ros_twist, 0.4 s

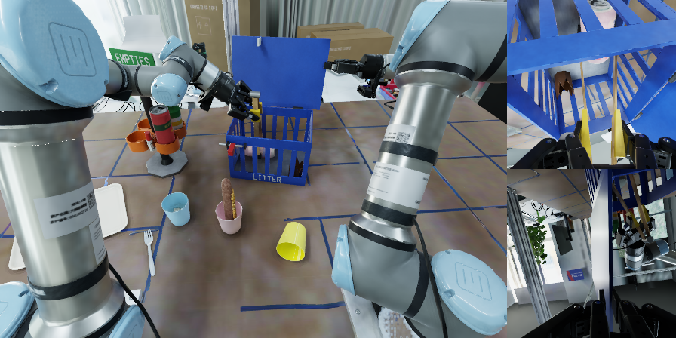R 675 -305 331, 15 99 2, -97 14 20, 13. L 578 -70 224, -1 -75 -66, 94 -23 26, 45. Camera -144 -25 651, 73 -3 -68, -6 -100 -2

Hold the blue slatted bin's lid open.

right_twist: {linear: {x: 0.000, y: 0.000, z: 0.000}, angular: {x: 0.00, y: 0.00, z: 0.00}}
right_gripper: {position: 0.013}
left_twist: {linear: {x: -0.007, y: -0.005, z: 0.188}, angular: {x: 0.00, y: 0.00, z: 0.00}}
left_gripper: {position: 0.005}
